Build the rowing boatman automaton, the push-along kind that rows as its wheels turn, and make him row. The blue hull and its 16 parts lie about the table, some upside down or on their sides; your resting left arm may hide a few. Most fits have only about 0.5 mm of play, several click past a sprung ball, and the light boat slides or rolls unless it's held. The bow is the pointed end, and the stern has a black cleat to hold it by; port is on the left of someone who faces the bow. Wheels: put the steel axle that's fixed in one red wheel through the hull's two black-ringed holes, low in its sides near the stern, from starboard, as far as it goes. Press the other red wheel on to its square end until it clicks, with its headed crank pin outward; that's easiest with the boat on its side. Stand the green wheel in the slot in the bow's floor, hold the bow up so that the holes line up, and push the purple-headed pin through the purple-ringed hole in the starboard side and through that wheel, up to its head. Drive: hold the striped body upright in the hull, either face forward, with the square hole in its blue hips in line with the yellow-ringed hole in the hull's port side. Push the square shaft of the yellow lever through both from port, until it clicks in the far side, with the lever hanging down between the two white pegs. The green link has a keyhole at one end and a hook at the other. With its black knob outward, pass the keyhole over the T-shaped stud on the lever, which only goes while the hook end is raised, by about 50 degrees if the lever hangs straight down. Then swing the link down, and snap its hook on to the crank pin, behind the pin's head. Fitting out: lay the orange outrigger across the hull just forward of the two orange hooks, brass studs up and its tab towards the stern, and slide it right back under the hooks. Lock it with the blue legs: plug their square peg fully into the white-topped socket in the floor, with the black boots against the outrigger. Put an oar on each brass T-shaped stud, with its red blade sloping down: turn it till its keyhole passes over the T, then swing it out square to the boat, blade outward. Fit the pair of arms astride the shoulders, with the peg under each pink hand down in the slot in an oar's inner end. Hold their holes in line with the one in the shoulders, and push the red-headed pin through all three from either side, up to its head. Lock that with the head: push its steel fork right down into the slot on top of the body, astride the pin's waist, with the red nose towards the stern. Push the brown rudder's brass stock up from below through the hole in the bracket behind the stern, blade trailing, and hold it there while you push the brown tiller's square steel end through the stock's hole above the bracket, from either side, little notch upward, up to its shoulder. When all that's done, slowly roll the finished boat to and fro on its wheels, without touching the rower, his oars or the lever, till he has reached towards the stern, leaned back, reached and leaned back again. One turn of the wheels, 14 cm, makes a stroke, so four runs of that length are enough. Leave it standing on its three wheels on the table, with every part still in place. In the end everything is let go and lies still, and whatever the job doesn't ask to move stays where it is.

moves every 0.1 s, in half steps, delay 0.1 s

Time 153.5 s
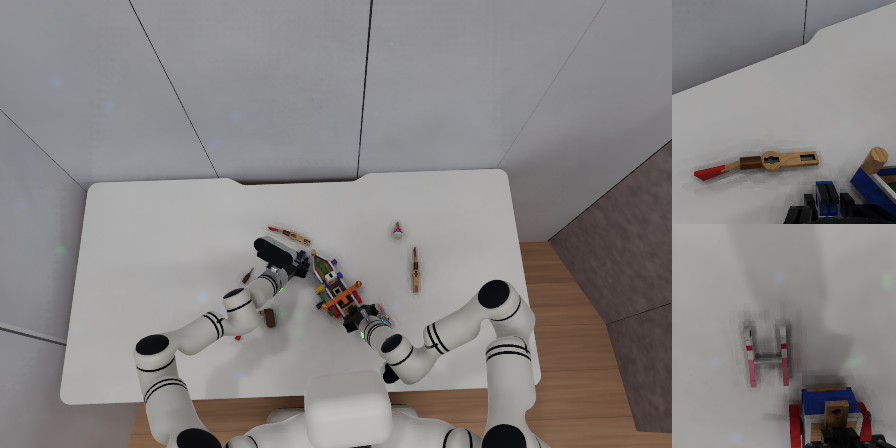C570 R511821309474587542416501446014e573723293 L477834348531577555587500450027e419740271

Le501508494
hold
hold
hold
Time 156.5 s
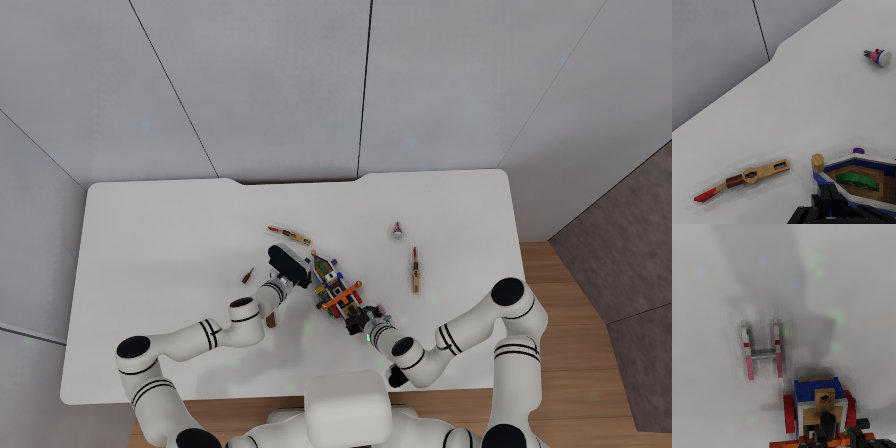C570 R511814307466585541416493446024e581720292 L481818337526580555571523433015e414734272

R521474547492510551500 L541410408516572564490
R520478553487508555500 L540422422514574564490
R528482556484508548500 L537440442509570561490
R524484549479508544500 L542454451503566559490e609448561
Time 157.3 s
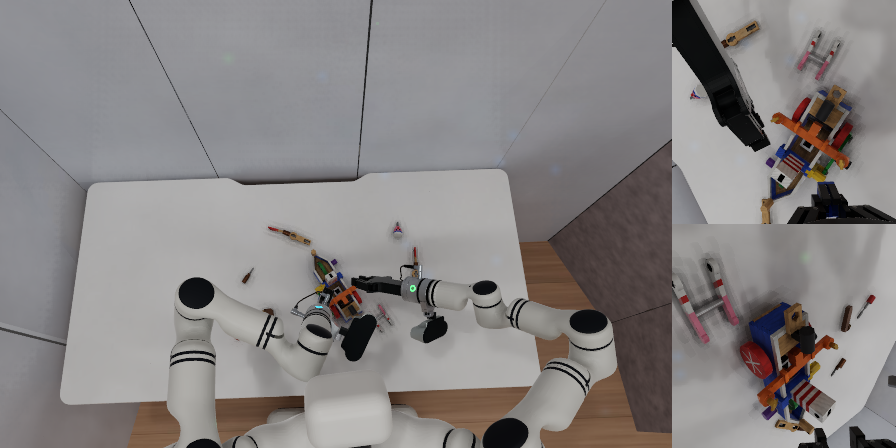C570 R513803326423559524436427474024e602715282 L494799313500590543447536423015e445714293

R495450576462504495500 L528542532478542536490
R491452571461506487500 L527554542474538533490
R484462548473502489500 L521560547477528525490
R478470534485498494500 L519564545480522518490
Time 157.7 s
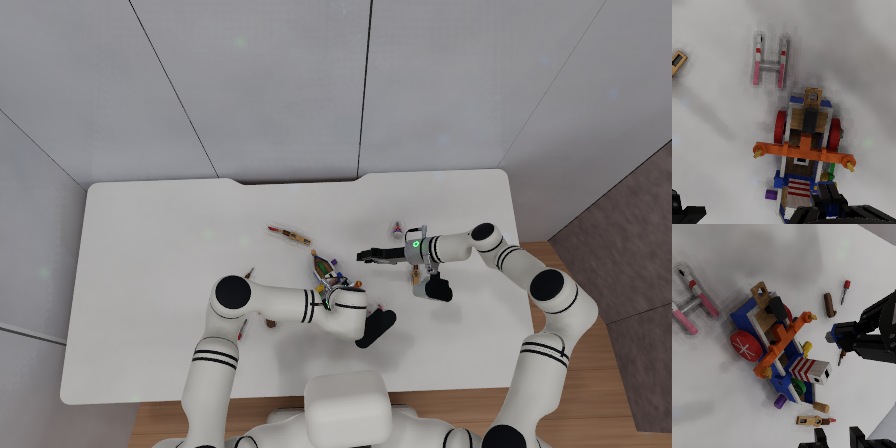C570 R515797338428568512431427499024e589704293 L499808320489595530422510438015e458712293

R489490509492498497500 L509550527489512511490
R492496503 L505534511
L504520500
L502512500
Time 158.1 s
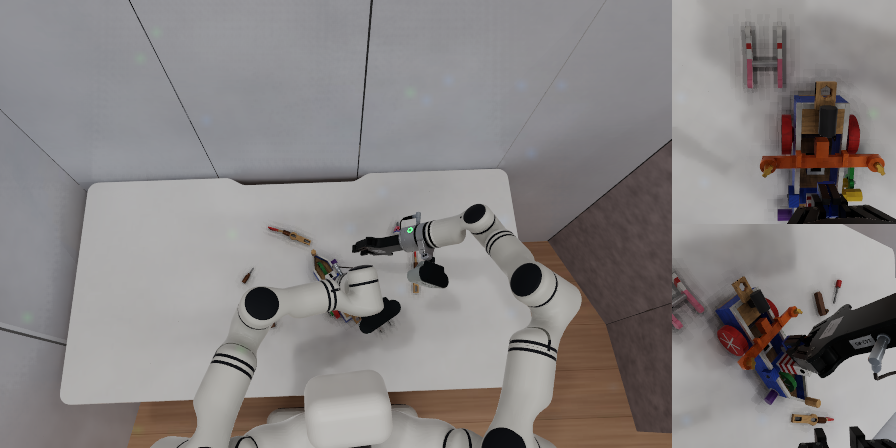C570 R513795341429570508430429502024e582703296 L500816325484596525417501444015e467717290

L500506500
hold
hold
hold
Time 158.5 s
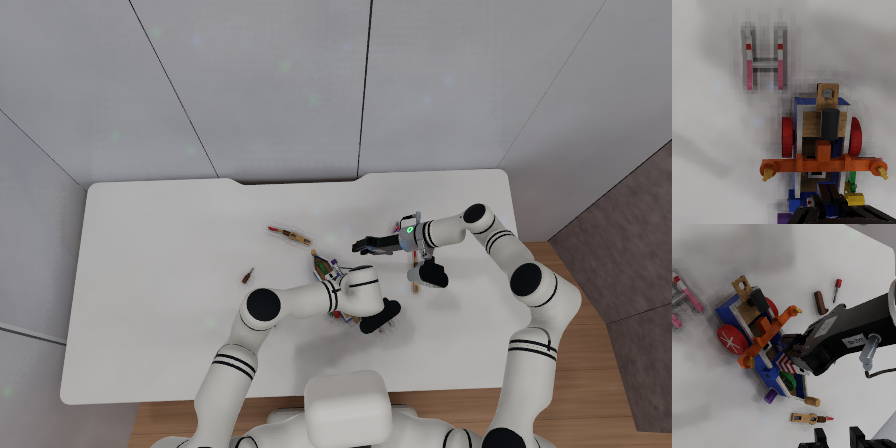C570 R513795341429570508430429502024e582703296 L500818325484596525417501444015e468717289

L500502502498502500490
L500502502496500502490
L500508500
L504512498
L502512498
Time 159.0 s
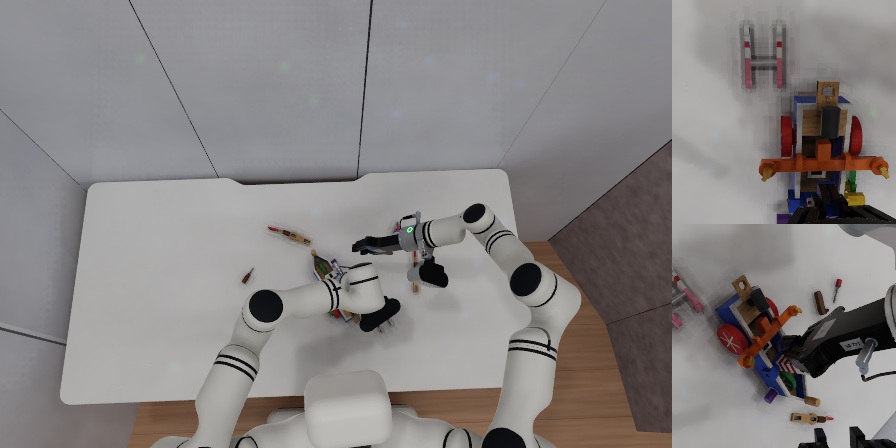C570 R513795341429570508430429502024e582703296 L500819325484596523417500444015e469718289

L500510500
L498510502
L498508502
L498508500
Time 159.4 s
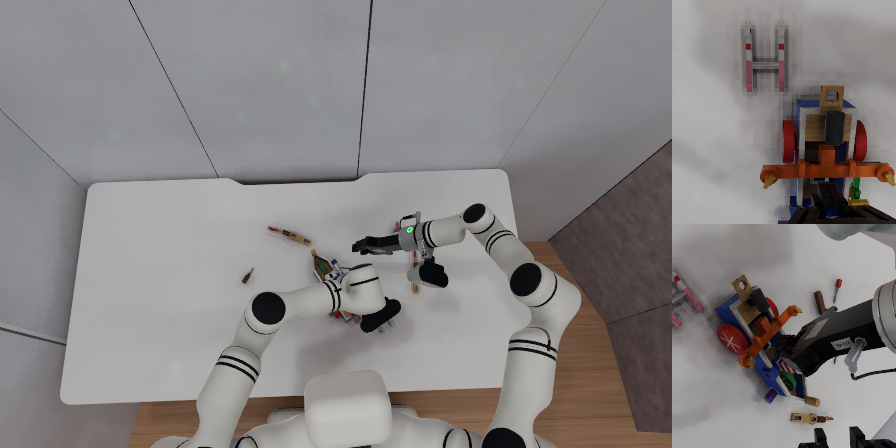C570 R513795341429570508430429502024e582703296 L501820325484596523417500444015e469719288

L498508500
L498506502e504492500
L500510502e506494499
L502510502
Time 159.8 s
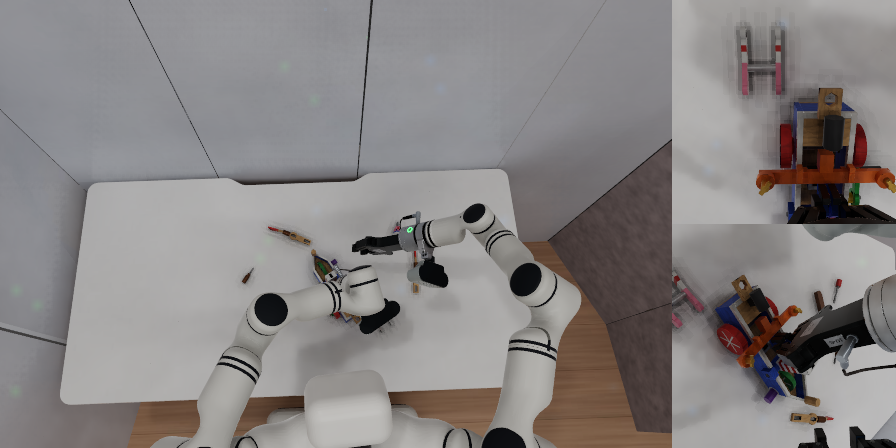C570 R513795341429570508430429502024e582703296 L500822325484596523417499444015e470719288

L500510500
L500510498
L500508500
L500508500
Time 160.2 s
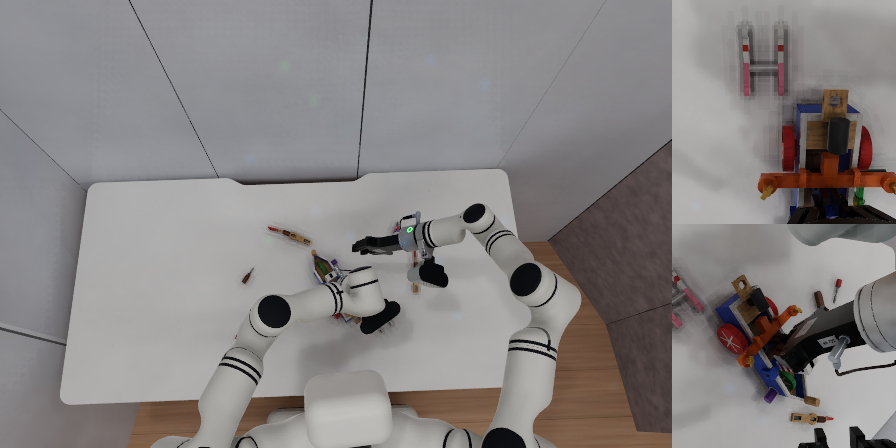C570 R513795341429570508430429502024e582703296 L501824324484596523417500444015e471720287

L500506502
L498510502
L498514502
L498512500
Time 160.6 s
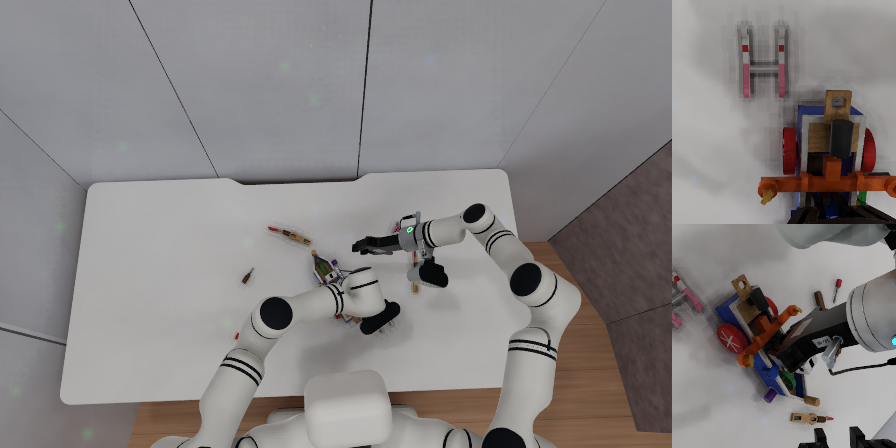C570 R513795341429570508430429502024e582703296 L501825325484596523417500444015e472721286

L500500500
L500500500
hold
hold
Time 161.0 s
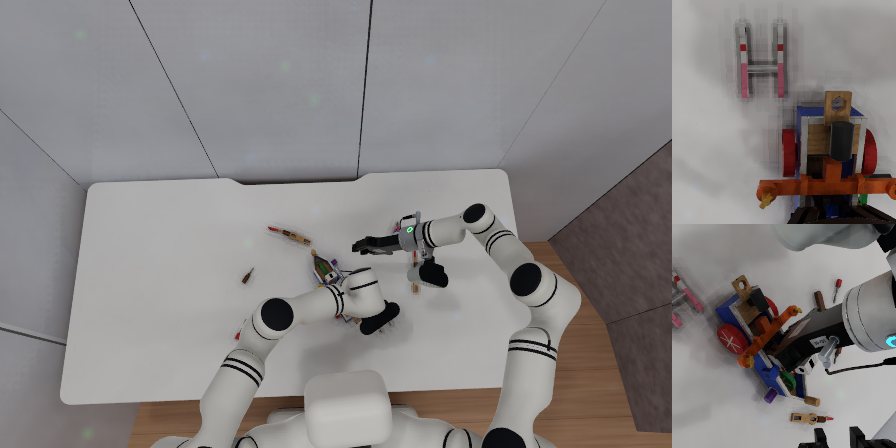C570 R513795341429570508430429502024e582703296 L501826325484596523417500444015e472722286

hold
hold
hold
hold
